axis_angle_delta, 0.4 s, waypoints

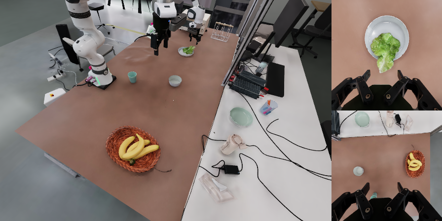R 574 -559 491, 4 -3 -100, -5 -100 3, 89. L 509 425 88, -1 0 -100, -94 35 1, 89. Camera 866 -1153 875, -22 55 -80, 90 44 5

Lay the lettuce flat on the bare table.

left position: -0.2 -0.2 -6.9; rotation: 0.84 0.49 0.22 0.1
